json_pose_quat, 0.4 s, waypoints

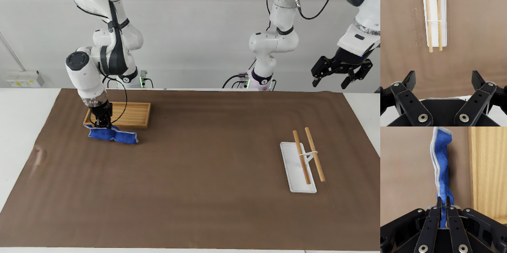R 488 -382 115, -1 -1 -100, -99 16 1, 9. L 523 413 383, -2 -1 -100, -8 -100 1, 89. Camera 1057 -42 879, -59 1 -80, 0 100 1
{"right": {"position": [0.488, -0.382, 0.115], "rotation": [0.009, 0.650, -0.760, -0.001], "gripper": 0.009}, "left": {"position": [0.523, 0.413, 0.383], "rotation": [0.006, 0.999, -0.041, -0.009], "gripper": 0.089}}

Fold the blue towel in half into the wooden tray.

{"right": {"position": [0.406, -0.388, 0.120], "rotation": [0.001, 0.679, -0.734, 0.000], "gripper": 0.000}}
